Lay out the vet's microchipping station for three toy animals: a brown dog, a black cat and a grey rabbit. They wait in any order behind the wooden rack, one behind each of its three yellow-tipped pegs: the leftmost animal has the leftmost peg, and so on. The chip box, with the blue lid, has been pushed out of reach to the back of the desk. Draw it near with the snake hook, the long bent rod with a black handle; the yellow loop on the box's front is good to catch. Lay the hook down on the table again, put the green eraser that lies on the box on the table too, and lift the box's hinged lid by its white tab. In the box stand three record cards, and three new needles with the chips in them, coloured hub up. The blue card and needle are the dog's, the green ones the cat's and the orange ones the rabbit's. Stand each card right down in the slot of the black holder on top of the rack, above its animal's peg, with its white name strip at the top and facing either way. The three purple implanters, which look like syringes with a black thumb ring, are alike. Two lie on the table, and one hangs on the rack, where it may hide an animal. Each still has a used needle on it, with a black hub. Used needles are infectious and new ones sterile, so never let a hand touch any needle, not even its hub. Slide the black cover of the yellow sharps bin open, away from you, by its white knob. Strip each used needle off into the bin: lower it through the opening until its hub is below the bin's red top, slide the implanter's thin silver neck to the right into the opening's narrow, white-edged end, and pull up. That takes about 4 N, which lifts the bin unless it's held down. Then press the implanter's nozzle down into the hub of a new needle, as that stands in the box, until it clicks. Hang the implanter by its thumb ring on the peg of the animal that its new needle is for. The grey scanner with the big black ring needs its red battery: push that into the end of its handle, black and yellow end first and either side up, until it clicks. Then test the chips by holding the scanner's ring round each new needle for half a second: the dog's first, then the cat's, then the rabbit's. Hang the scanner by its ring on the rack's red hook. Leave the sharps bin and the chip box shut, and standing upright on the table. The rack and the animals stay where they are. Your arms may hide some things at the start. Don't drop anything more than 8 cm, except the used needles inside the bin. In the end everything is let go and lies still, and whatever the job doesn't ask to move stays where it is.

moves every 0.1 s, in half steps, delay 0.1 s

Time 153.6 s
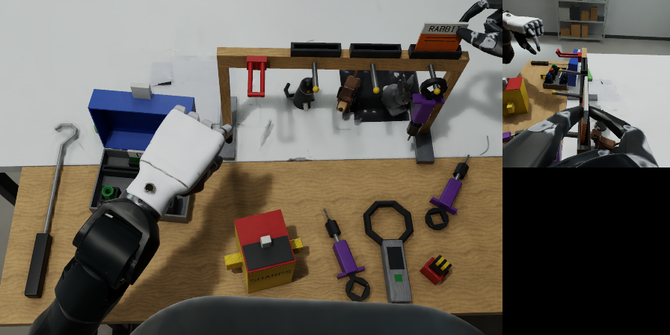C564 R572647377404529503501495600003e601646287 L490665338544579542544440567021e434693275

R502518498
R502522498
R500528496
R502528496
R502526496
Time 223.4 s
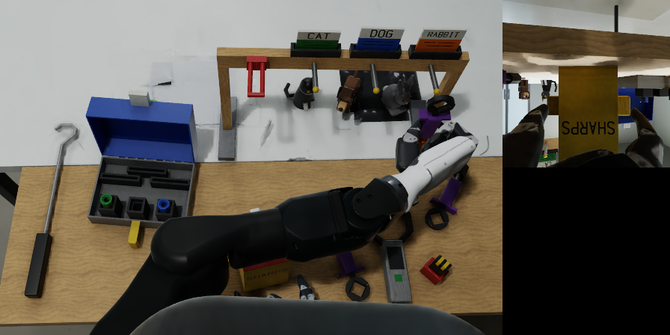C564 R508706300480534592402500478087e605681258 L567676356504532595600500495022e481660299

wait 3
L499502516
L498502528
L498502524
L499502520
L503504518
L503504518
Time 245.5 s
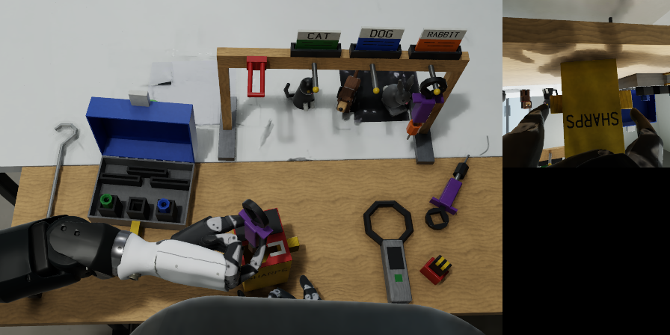C564 R509704300478540589402495479087e606683255 L501661309570525567569500427022e395652281

R493508511516498495500
R493508511514498495500
R494504504506498498500
R496500500
hold
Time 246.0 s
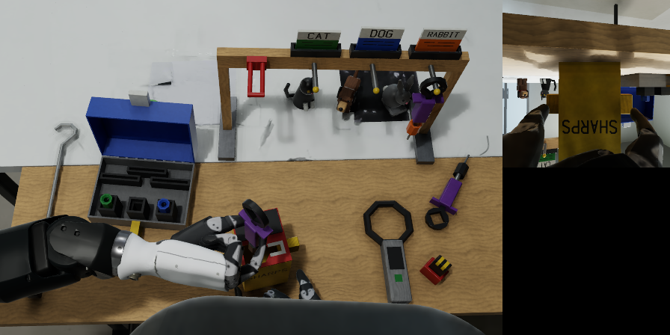C564 R508705302479533592403500478087e604683256 L501661309570525567569500427022e395652281

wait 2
R495504510
R493506521
R494506524
R493504521
R495500516
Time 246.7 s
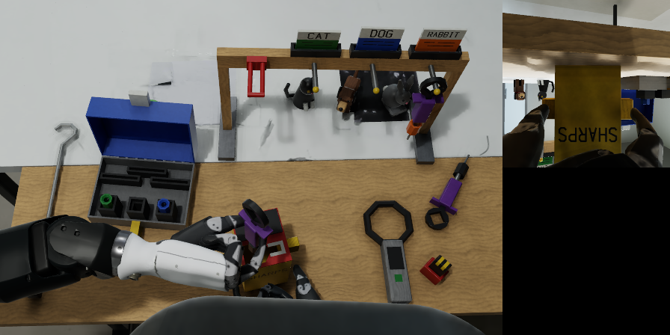C564 R506707305478534592403500477087e603683257 L501661309570525567569500427022e395652281

R497500514
R497502516
R497504516
R497502514
R497500508500500500460
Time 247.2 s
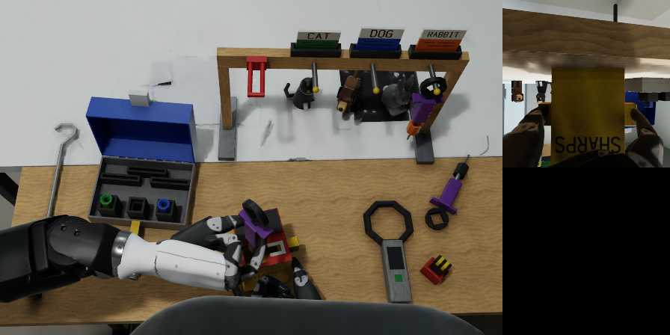C564 R506708308478534592403501477087e602683259 L501661309570525567569500427022e395652281

R498498504500500500460
R500498504500500500460
R500498502500500502460
R500498502502500502460
R500498502502500500460
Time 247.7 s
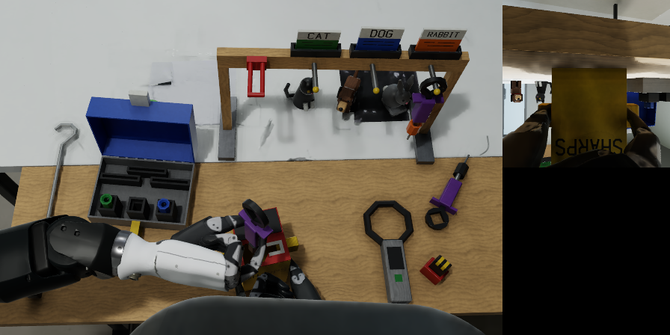C564 R506708308478534592403500477072e601683260 L501661309570525567569500427022e395652281

hold
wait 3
L496510504502498502490
L493520509504496506490
L496544506
L500564502
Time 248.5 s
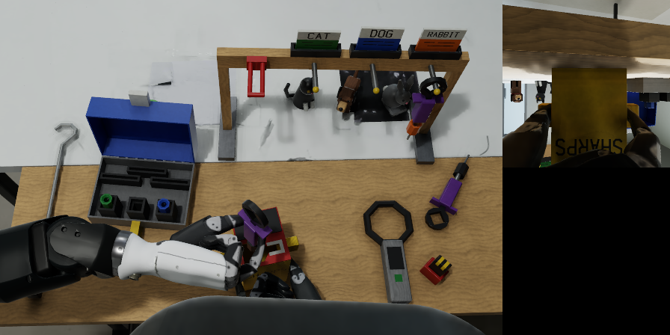C564 R506708308478533592403501477072e601683260 L500663310569524569570505428022e395654280

L502572498
L502570496
L502556496
L502548496
L514526499e516536493
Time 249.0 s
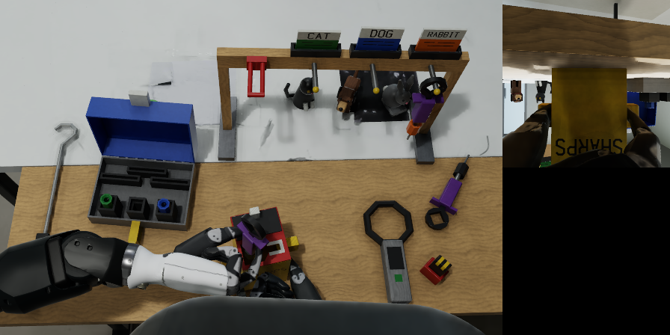C564 R506708308478533592403501477072e601683260 L500677311568525569570505429022e397661278

L524510504e522532502
L532500506
L534500504
L532498506
L532498506
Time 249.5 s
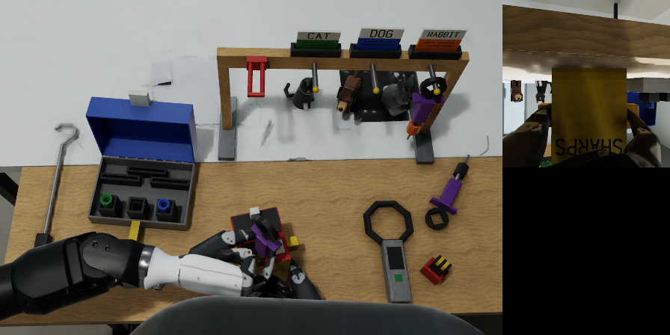C564 R506708308478533592403501477072e601683260 L506679311568526568570504428022e401666279

L522484504
L510472501
L504462502
L500456502
L500444502
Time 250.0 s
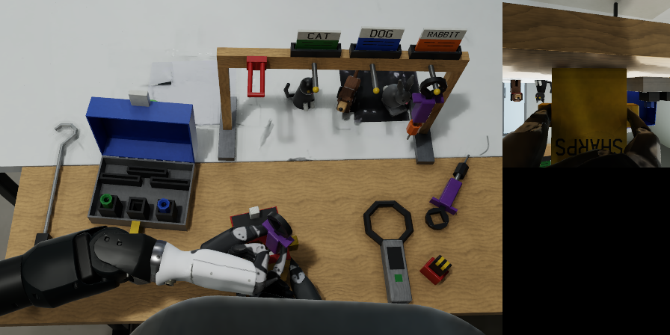C564 R505707308478532592403500476072e601683260 L508676312568528568570504428022e403664282

R502506498 L502432502504500496490
R502506498 L502454502
L500480502
L498496502
hold
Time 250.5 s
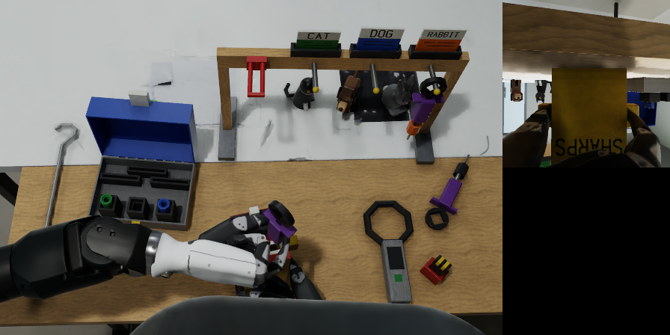C564 R506708309478533592403501477072e601683260 L509668312569525568570504428022e402660284

hold
R500500498498500502525 L473496510500488498490
R500500500498500500525 L443496520500476500490
R500498500500500500520 L431500523498474502490
R506492478500500500505 L427506523496474502490
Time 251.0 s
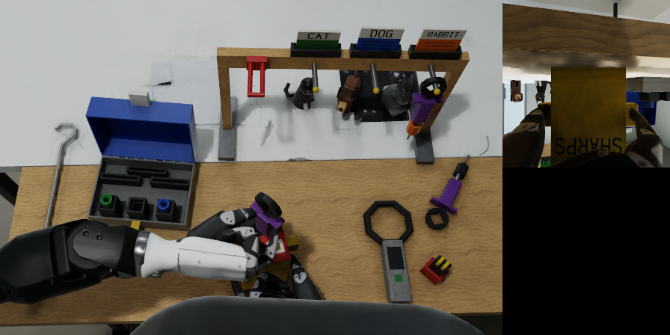C564 R505708308478533592403500477086e602683259 L502666315561525575577504437022e397659280

R515486453 L426508527498472502490
R518488445 L430508525498472502490
R514500465 L430514525498472500490
R507504487 L428518527500472500490
R504504500 L432522527500472500490
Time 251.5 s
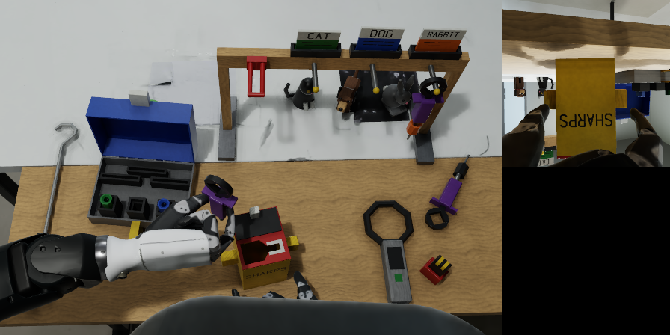C564 R507704300477533592403498476086e605683256 L486667322542525587589504455022e389656271

R504506502 L434528529498472500490
R502506502 L434532533498472500490
R502504500 L438536532498472502490
L444540530500474500490
L454540525500478498490
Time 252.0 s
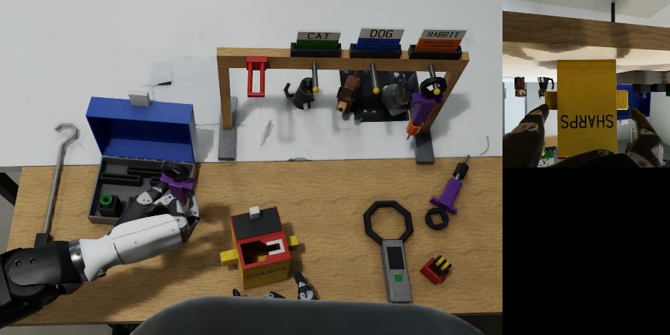C564 R507704300477533592403499476086e605683255 L472673329522524594597504476022e385658264

L461540523498480498490
L471532518498484498490
L485520509498492498490
L490520505500494500490
L492520505e507526487
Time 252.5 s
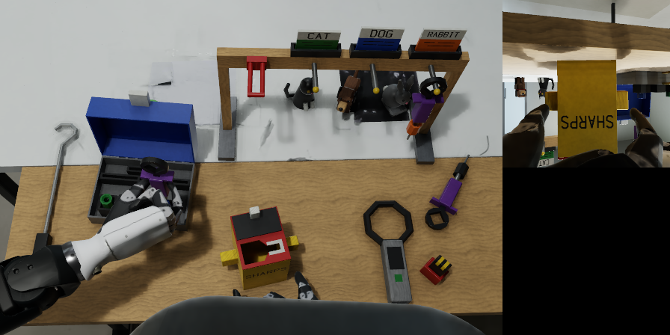C564 R507705300477533592403499476086e605683255 L466679333511525596599504487022e385661261

L494522502500496498490e507528485
L496524500
L496524498498496500490
L496520502
L496518502
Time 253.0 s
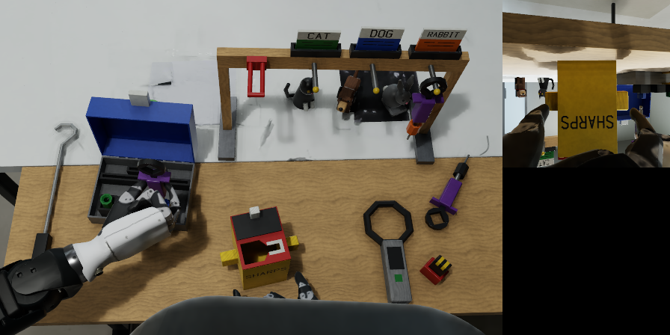C564 R507705300477533592403499476086e605683255 L464682335508525597599503490022e386665259

L496516500498498500490
L500510498
L502506498e503514492
L500506498e503512492
L502506496
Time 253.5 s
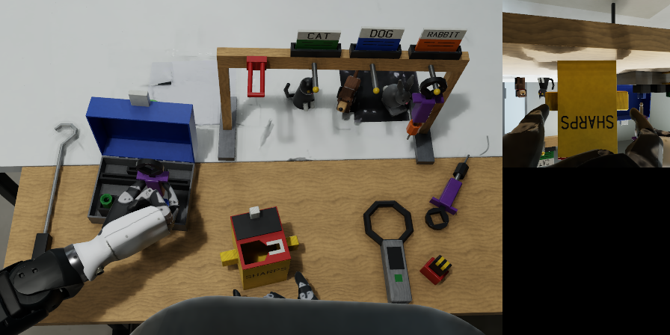C564 R507705300477533592403499476086e605683255 L463684335507525597600503492022e386666259

L502506496
hold
hold
hold
hold
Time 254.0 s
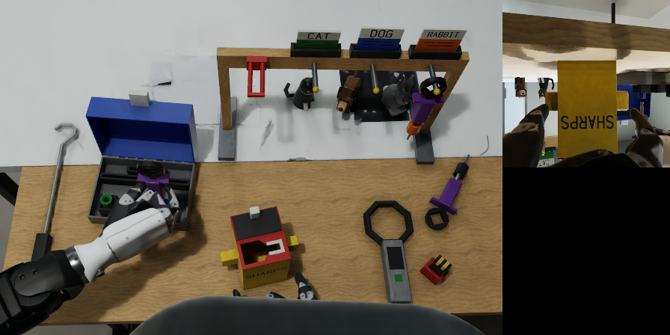C564 R507705300477533592403499476086e605683255 L463685335507526596600503492022e387667258

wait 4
L500506500
L502512498500502498490
L502512496
L500514498
L500516498498500498490
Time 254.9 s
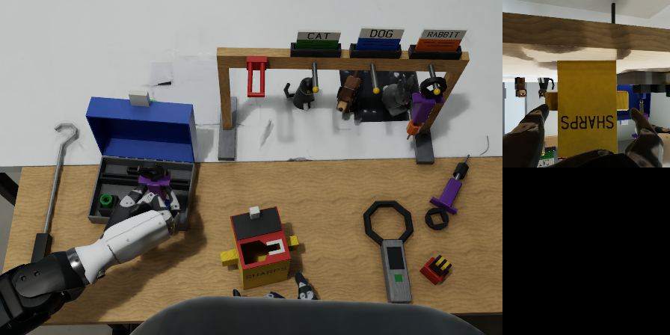C564 R507705300477533592403499476086e605683255 L464686335508525596600503491022e387668257

L502514498
L502514496e507522487
L502514496e509524485
L500518498
L500520496
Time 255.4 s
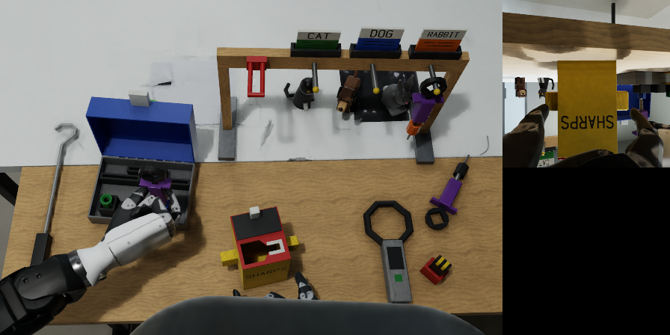C564 R507705300477533592403499476086e605683255 L464689334509525596600502491022e388671256

L500516498
L500514498
L500518498
L500520496e509520485
L500520496e509520485
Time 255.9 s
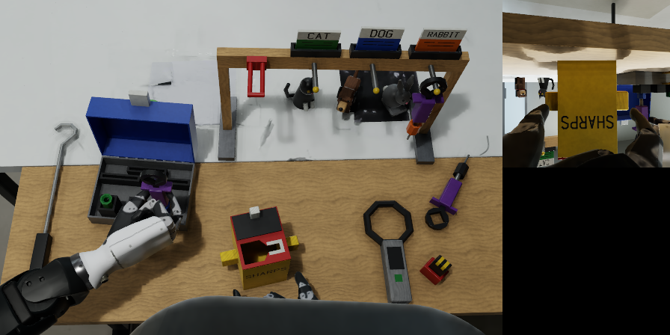C564 R507705300477533592403499476087e605683255 L464691334509525596600502490022e389673255

L500518494
L499522492
L500522494
L500522494
L500522494
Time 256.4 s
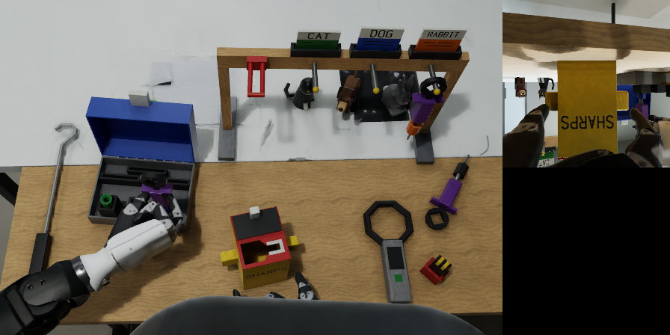C564 R507705300477533592403499476087e605683255 L464691334509523597600501491022e390675253

L500522494
L500522494
L500522494
L500522494
L500522494
L500522494
L498506500
L498488506
L499468508
L499448508
L500426506
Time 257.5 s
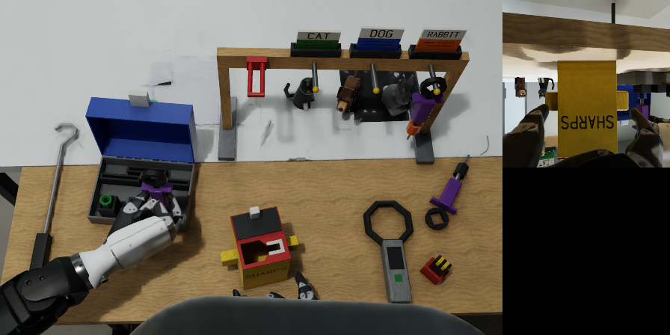C564 R507705300477533592403499476087e605683255 L464689334508528596600502491022e389673255

L500412504
L521420509506496496490
L541434511505494492490
L567462513501494490490
L581480516499494488490
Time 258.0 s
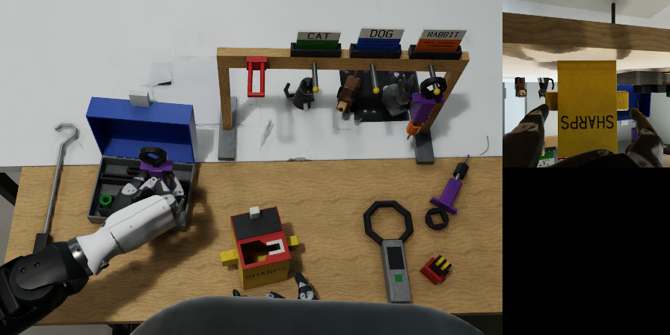C564 R507705300477533592403499476087e605683255 L468675337504526596600499496022e391671261

L587490516499494488490
L591494514499496488490
L593494514499498490490e569518565
L593494516499496492490e571508569
L561486512
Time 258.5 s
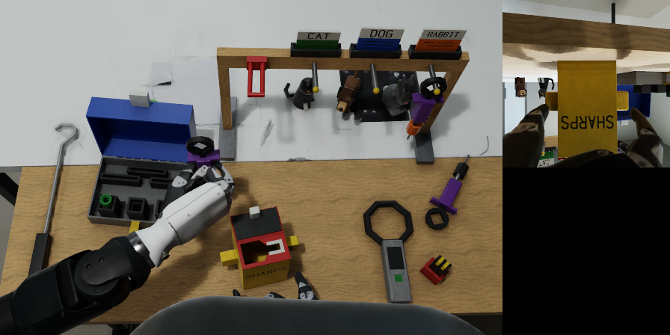C564 R507705300477533592403499476087e605683255 L486677340498529596600494504022e405678272

L561482514502500494490
L567492515
L585498516498498498490e572494561
L563492510e548480551
L563484514502500498490
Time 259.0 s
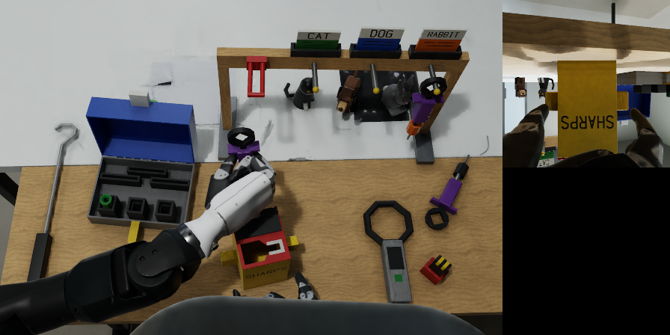C564 R507705300477533592403499476087e605683255 L501677343497530595600492506022e418679283

L566484520502496498490
L583492518500498500490e580484551
L563492508e551474543
L561486512502500500490
L566486520502496502490
